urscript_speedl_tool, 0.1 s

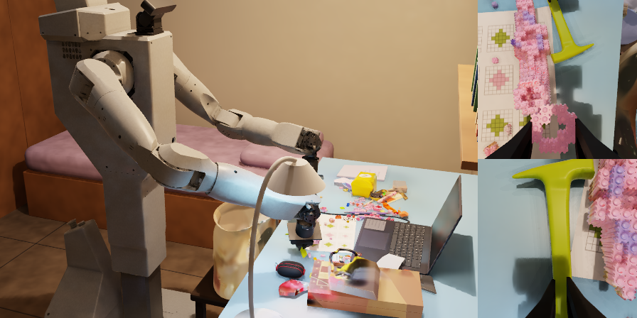R 203 885 1594, -3 88 47, 100 0 6, 9. L 239 806 1784, -12 85 -52, -97 0 22, 35. Base. Camera 905, 0 34 94, 100 0 0

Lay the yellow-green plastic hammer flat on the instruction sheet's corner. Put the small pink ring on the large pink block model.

speedl(in_tool([-0.015, 0.010, 0.026, 0.00, 0.00, 0.00]), a=5) # right
rq_move(247) # right
speedl(in_tool([0.000, 0.000, 0.000, 0.00, 0.00, 0.00]), a=5) # left
rq_move(170) # left
set_base([0.000, 0.000, 0.00])
